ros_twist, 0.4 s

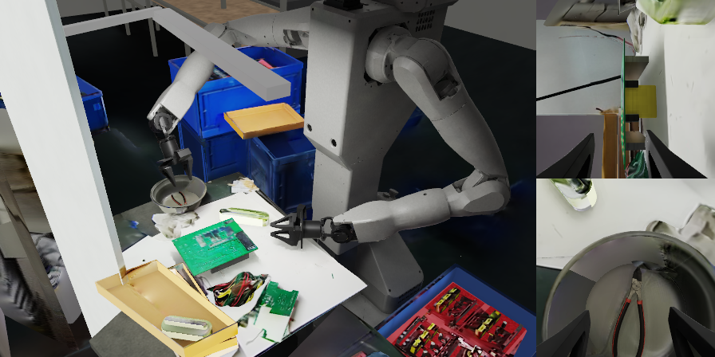R 508 -285 110, -6 50 -86, 99 11 0, 61. L 361 63 63, 80 -60 -4, -4 1 -100, 40. Camera 959 907 964, -46 -68 -56, -83 56 0

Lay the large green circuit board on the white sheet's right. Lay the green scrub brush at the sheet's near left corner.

right_twist: {linear: {x: -0.118, y: 0.174, z: 0.005}, angular: {x: -0.16, y: -0.06, z: 0.56}}
right_gripper: {position: 0.062}
left_twist: {linear: {x: 0.087, y: -0.064, z: 0.000}, angular: {x: -0.01, y: -0.01, z: 0.00}}
left_gripper: {position: 0.040}
